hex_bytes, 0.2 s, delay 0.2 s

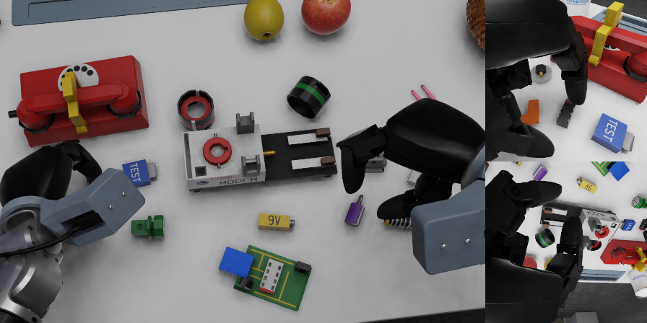R 129 584 173, -35 90 -27, -77 -11 63, 28, tips 4 66 127, 3 100 122, -41 42 60. L -185 733 222, 40 91 6, 17 -1 -98, 47, tips 3 -56 120, -1 -116 127, -40 -49 61. Camera 776, 0 94 34, 100 0 0

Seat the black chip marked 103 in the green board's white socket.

800800800800800800A538008008008008008008008008007E97EA81E8137ED79B711800800800800800800800800800
